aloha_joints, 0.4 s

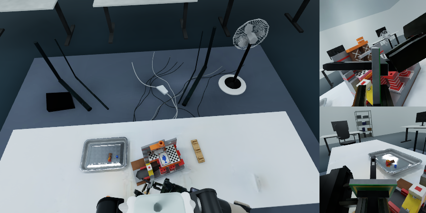R joints -7 -49 52 -120 1 -13 -72, 176 10 178, 40 91 -10, 91 -41 -9, 14. L joints 15 27 -41 -98 14 -49 131, 181 64 151, 84 -52 16, -43 -81 -40, 16. Camera -96 -14 1426, 57 -3 -82, -8 -100 -2
[0.256, 0.477, -0.724, -1.712, 0.251, -0.860, 2.290, 0.34, -0.124, -0.851, 0.901, -2.101, 0.009, -0.228, -1.251, 0.29]

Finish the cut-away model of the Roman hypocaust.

[0.271, 0.488, -0.729, -1.705, 0.247, -0.885, 2.288, 0.34, -0.124, -0.851, 0.901, -2.101, 0.009, -0.228, -1.251, 0.00]
